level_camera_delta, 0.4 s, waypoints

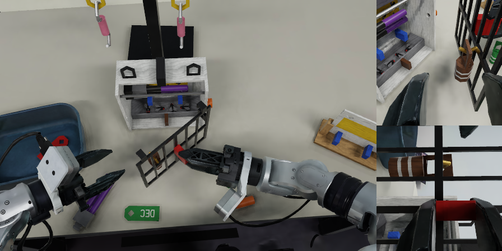R -6 563 194, -97 -1 22, 1 -100 -1, 24. L -126 538 174, 78 34 53, 57 -1 -82, 37. Camera 709, 0 91 41, 100 0 0

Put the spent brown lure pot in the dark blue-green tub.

R540469481499440497476 L558511481500559500499
